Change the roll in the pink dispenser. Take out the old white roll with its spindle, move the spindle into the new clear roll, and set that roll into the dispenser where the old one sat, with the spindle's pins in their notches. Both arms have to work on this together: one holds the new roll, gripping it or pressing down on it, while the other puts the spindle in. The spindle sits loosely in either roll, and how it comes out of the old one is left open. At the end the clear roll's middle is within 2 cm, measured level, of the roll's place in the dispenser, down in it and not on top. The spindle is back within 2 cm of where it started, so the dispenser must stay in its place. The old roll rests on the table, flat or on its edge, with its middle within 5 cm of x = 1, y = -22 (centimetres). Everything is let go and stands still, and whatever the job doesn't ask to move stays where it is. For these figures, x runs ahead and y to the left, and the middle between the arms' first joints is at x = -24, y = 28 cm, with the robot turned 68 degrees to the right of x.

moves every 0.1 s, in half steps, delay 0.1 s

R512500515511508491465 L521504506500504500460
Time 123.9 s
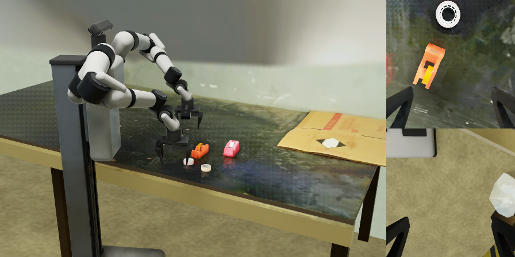C519 R484667634500600499600500490089e425581585 L495666725501600501400501508089e447579784

R523502532522514484465 L544508514500506500460
R524504534524516481478 L565510523500508500460
R515508533523514486500 L572510521500512500477
R515506531521512486500e498494500 L571512521500512500493
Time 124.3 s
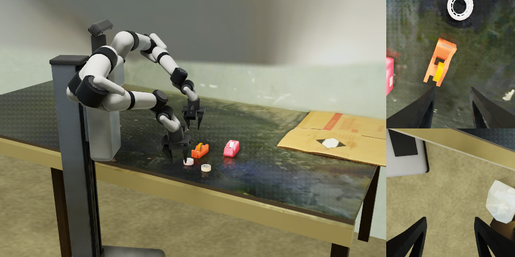C519 R489668639512598513597491478053e424582584 L506668729501600502401500514033e448580783

R517504528521510486500e500488504 L570512519498512500500
R526496521518512484500 L568514519498512500500
R534492521518512480500 L569518521500510502500
R516500514511508489500 L541514510500506502500
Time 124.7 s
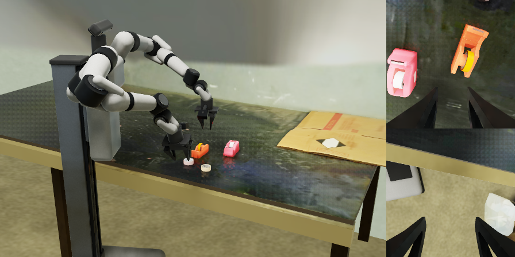C519 R493667645524594525594484470053e424582584 L520669734501600502403501523033e452583781

R510506517511508493500 L543512508498508500500
R520500522517512486500e504496504 L553512511498512502500
R521500528521512486500e505496506 L573514525500510500500
R517498512511508491500 L544512514498506502500
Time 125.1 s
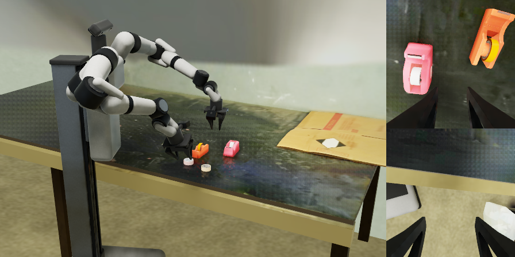C519 R493669649530590533591484461053e423584583 L532671738501600502404501529033e457587779

R528490517512508485500 L541518506498508502500
R527496523516512484500 L553520511498512502500
R523502524519512486500 L566520517498510500500
R514504517513508491500e509504505 L537516508
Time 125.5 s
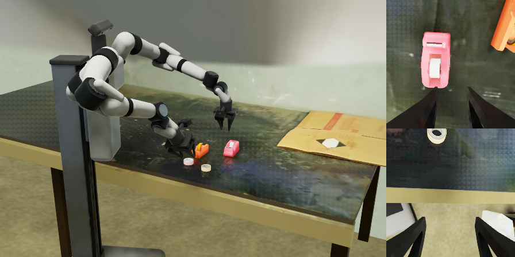C519 R498668653541583538586479454053e424585584 L542673741501600501407501536033e462592775

R518502518515510488500e511504505 L524524500498504502500
R524496522517512486500 L522530500498506502500
R527494523516510484500 L525530507498504502500
R514502517511508491500 L514524503
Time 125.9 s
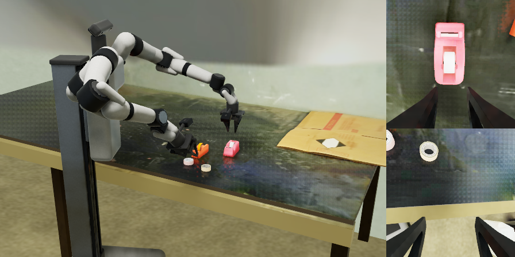C519 R501668656550575544581477446053e425587584 L548677743501600501408500539033e465596771

R513502513509508493500 L508522499
R516498514511506491500 L504522496
R513500513511506491500 L502522498
R511502509507506493500 L502522500
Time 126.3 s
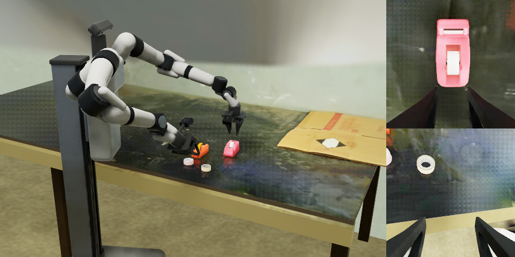C519 R502668659555569546578477441053e426590584 L549680743499600501408499539033e467598769

R513500507505506493500 L504518498
R513498509507504493500 L504516498
R511500509507504493500 L502514498
R511500507505506493500 L504516500498500498500
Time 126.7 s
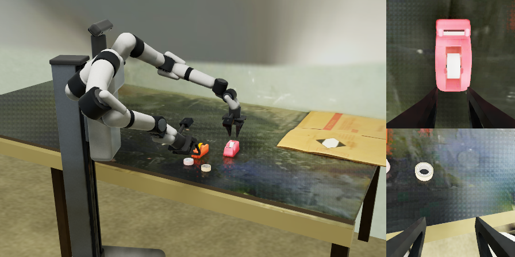C519 R503668660559566547575477438053e426592584 L549682743499600501408499540033e467600768

R511498505504504496500e508504503 L504512500
R508498503e506498503 L502510500
R506498499 L500506498
R508494501 L500504498
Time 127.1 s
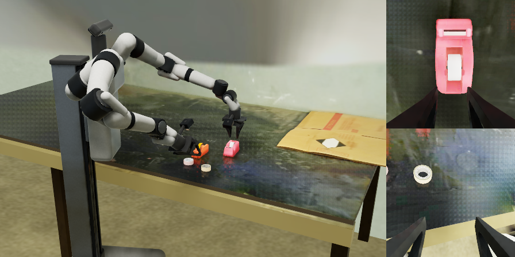C519 R504669661560565547574477437053e427593584 L549683743500600501408500540033e468600768

R506498499 L502504500
R504498500 L500504498
R504498500 L500504500
hold
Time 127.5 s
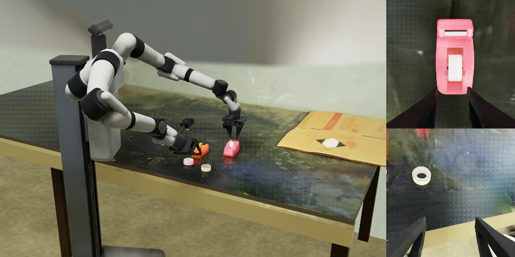C519 R505668661561564547574477437053e427593585 L549684743500600500408500540033e467601768

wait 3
L500504498
L498508496
L495512494
L493514495
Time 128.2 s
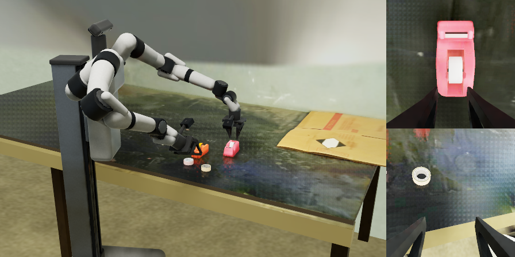C519 R505668661561564547574477436053e427593585 L549685742500600500408500540033e467601768

L493514493
L493512495
L493510495
L493512495
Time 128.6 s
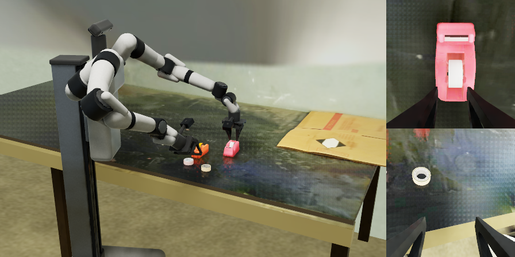C519 R505668661561564547574477436053e427593585 L549686742501600500408501539033e467602768

L493514495
L493512495
L494514499
L496514498
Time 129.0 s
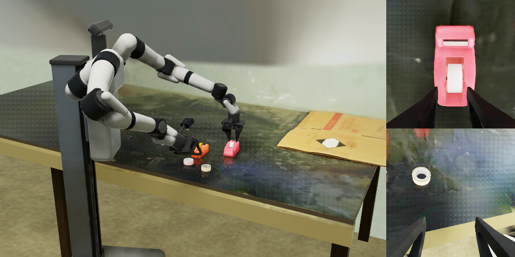C519 R505668661561564547574477436053e427593585 L549688741501600499408501540033e467603767

L496516498
L496518500
L496512500
L496510500
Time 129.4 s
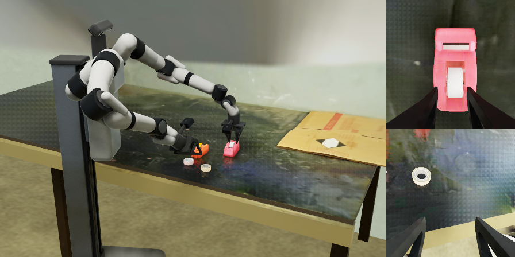C519 R505668661561564547574477436053e427593585 L549689741501600500408501540033e468603767

L500500500
hold
L496500500
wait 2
L498500500500500500468
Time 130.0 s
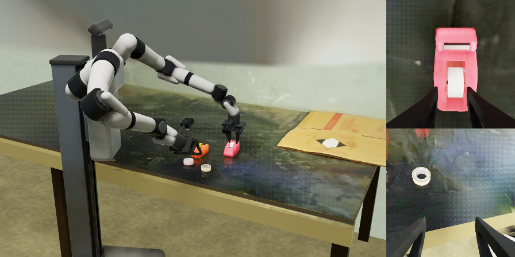C519 R505668661561564547574477436053e427593585 L549689741501600500408501540033e468604767

L498500500500500500468
L498500500500500500482
L498500498500500500486
L498500498500502500486
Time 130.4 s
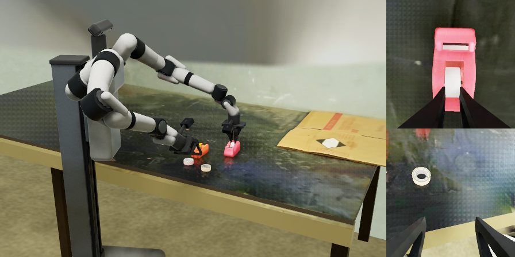C519 R505668661561564547574477436053e427593585 L549689741501600500408501540016e468603767

L498502500500500500486
R509500513508504495500 L498482502
R521500524515510488500 L500460500
R524504536521512486500 L502446500
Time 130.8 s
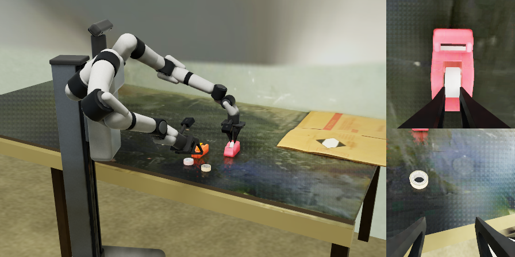C519 R508667663565559548570476433053e428597585 L548687741500600499408500540016e467602768

R524508538521512488500 L506438501
R526506540521512486500 L501444486502494500490
R528502539522514484500 L493454475502486500490
R518508538523512488500 L489466449500478500490
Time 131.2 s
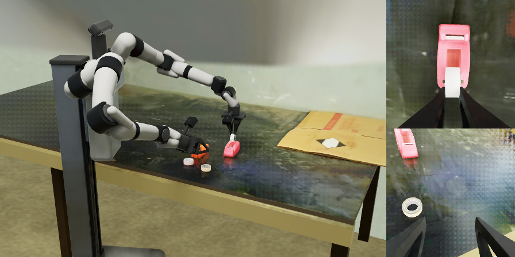C519 R516666669577542548560478423053e429610588 L548676739501600500406501535016e466597769

R502520540521510494500 L485474433498472500490
R503514534516508494500 L488484439498478500490
R513502531515508490500 L487484433498478500490
R515502533517508490500 L485482431500472502490
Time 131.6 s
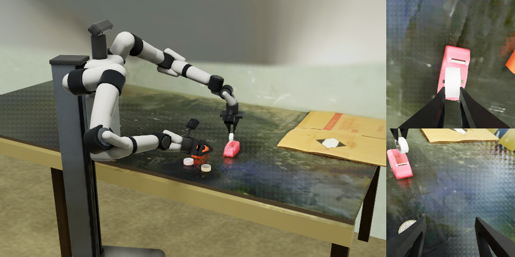C519 R518668675582532548554484418053e424629594 L545673728501600500401501516016e468596767

R515502527515508490500 L487482433500478502490
R515506525513510491500e473570549 L488480427498478500490
R519504528515510490500e470576559 L487480429500472500490
R511508529516508494500 L485484433498478500490
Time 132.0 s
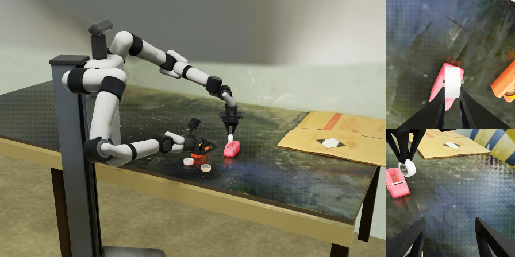C519 R523667680588520544547488412053e421640602 L542670716501600501400501496016e472597762

R511508529515508492500 L484482425498480500490
R519502524515508488500e476554563 L487482433500476500490
R518502522515508490500e471556569 L489484435500478500490
R504506520510504497500 L494488458498488500490
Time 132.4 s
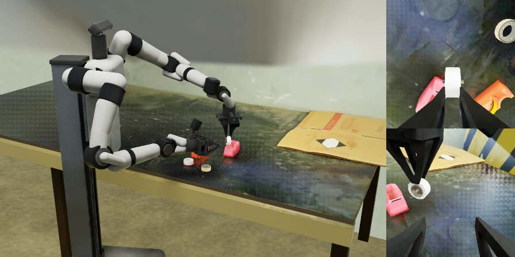C519 R527667684591509540541493409053e418650612 L539667703501600500402501481016e475598754

R502508518508504497500 L495492472500488500490
R505504514506504495500e477530547 L496494478500486500490
R507502513508504495500e470532555 L495492468500488500490
R503506512508502499500 L495492470500492500490
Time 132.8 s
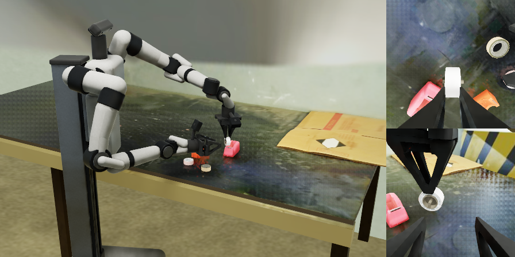C519 R528667687592505538538496408053e415656621 L538666697500600500404500473016e477598749

R501502512506502499500 L498494480500492500490
R503502506e476518541 L499496486500492500490
R502502504502502498500e469522549 L501496488500494500490
R499506508 L501496488500494500490
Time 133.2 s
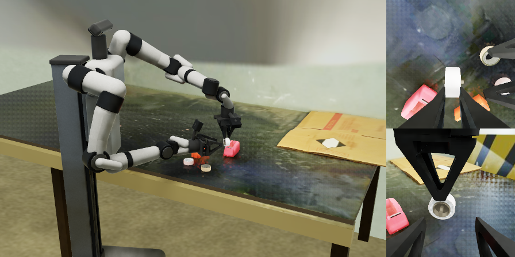C519 R529668688593502536537498407053e411659628 L537665694500600500405500469016e478599746

R499502508504500498500 L501496490500494500490
R502502504e480512538 L501496490500494498490
R502504504e476514545 L501496490
R496506504 L501496494e503488492
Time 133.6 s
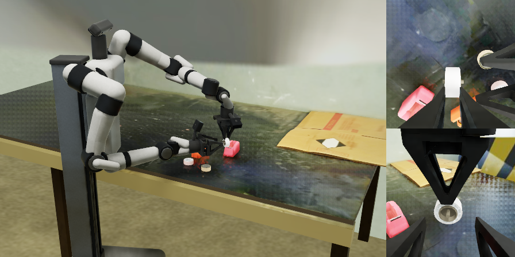C519 R530668689593500536536499407053e409661633 L537665693500600500406500466016e479598745

R496500504 L504496496e503488494
L506496501
L506496501
hold
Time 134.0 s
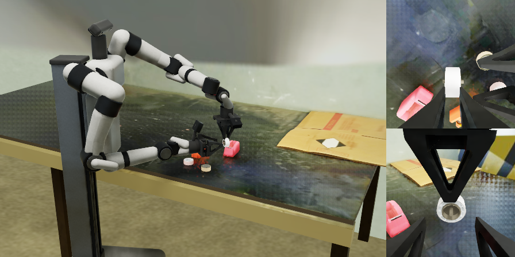C519 R530668689593500536536499407053e407662636 L536665692500600500406500465016e479598744

hold
hold
hold
hold
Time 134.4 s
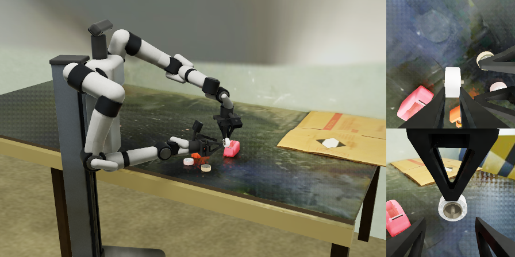C519 R529668690593501537537499407053e407662637 L537665692500600500406500465016e479597744

hold
R512502503
R525502505
R529504505e515504531
R522500502e507504529
R516498502
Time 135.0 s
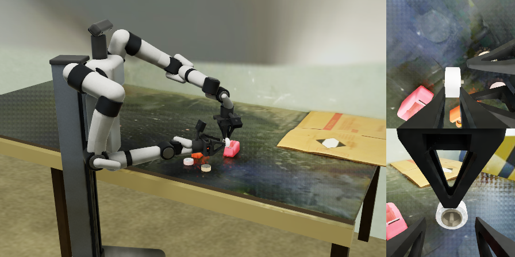C519 R534666690593499536536499407053e409662639 L537665692500600500406500465016e479597744

R509510507
R511510505
R513504505
R515500505e506502519
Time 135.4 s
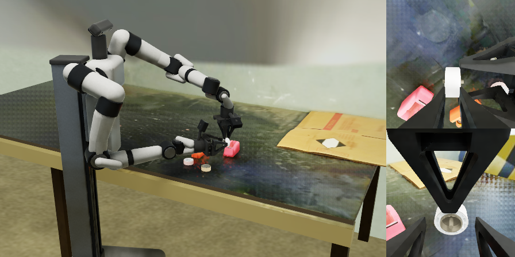C519 R535668691593500536536500407053e410663642 L537665692500600500406500465016e479597744

R514500503e504502522
R510502503
R502510504
R500510502
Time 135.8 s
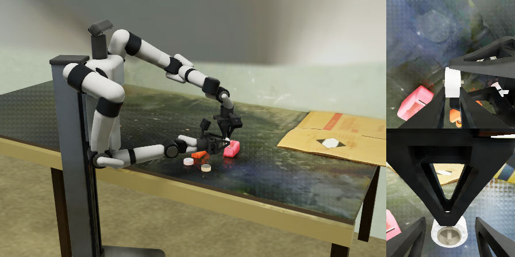C519 R538667692593500537537499407053e412663645 L537665692500600500406500465016e479597744

R500506500
R500506500
R500508500
R500508500
R500504500
hold
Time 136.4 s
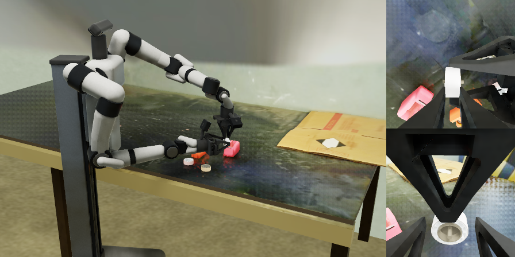C519 R538668692593500537537499407053e412663645 L537665692500600500406500465016e479597744

hold
R500500500502502500460
R500500500502502500460
R500502500500500500460
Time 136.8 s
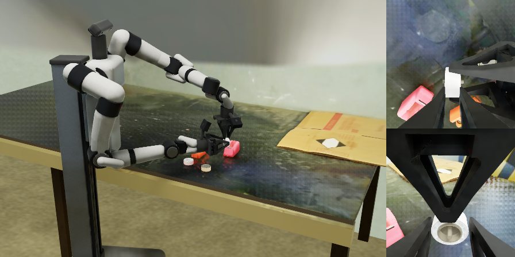C519 R538668692593500537537500407035e412663645 L537664692500600500406500465016e479597744

R500502500500500500465
R500502500500500500465
R500502500500500500465
L500502500500500502519
L500500500500500500519
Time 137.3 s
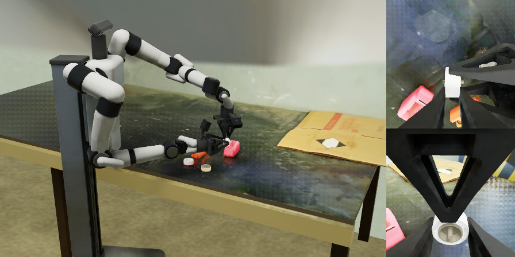C519 R538668692593500537537500407035e412663645 L537665692500600500406500465017e479597744

L500498498500500500517
R500496498
R500496498
R500496500
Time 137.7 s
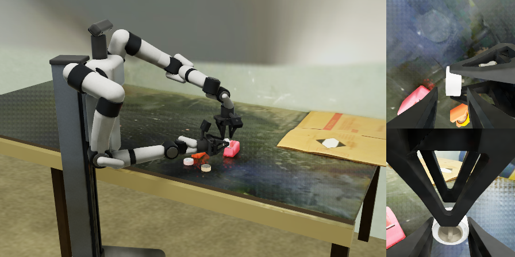C519 R538668692593501537537500407035e412663645 L537664692500600500406500465033e479597744

hold
L500490500
L500478500
R496498500500488500490 L497474506484502498500
R494498501500476500490 L489478509467506495500
R486498499500470500490 L485494528461504494500
